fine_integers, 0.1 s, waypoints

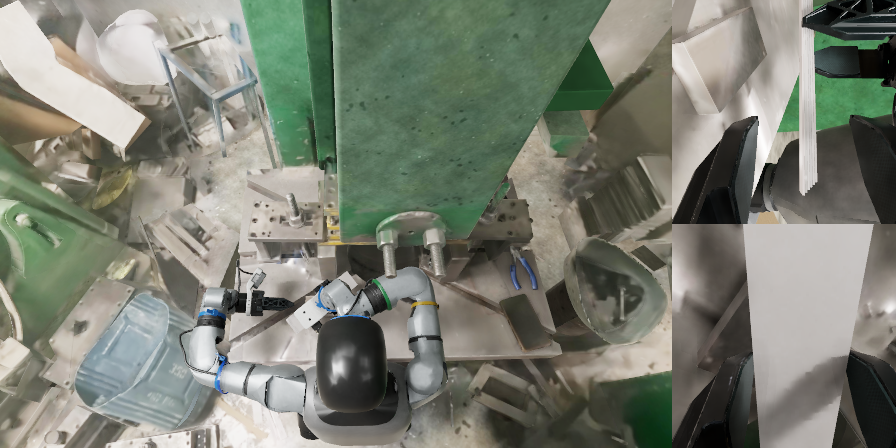R 225 62 86, 24 19 -95, 75 59 30, 45. L 213 155 89, -1 -97 -23, -24 -22 94, 46. Camera -84 21 1053, 48 1 -88, -3 -100 -2
22481,6183,8602,12951,26782,4138,4496,21303,15492,8916,17938,-2255,1668,4590

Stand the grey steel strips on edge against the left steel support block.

22544,6523,8842,12910,26736,4370,0,21412,15471,9322,17753,-2184,1734,4528
